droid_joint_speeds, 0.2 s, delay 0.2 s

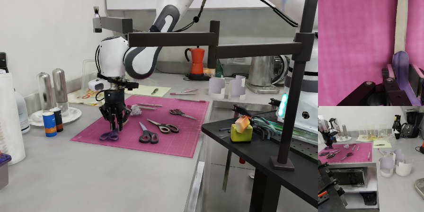R joints 35 54 22 -98 -33 146 -58, 355 541 19, 0 0 -100, -71 -70 0, 23. Camera -506 759 413, 86 -40 -33, -42 -91 0

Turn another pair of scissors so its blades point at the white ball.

[-0.01, 0.00, 0.00, -0.01, -0.01, 0.02, 0.00, 0.95]
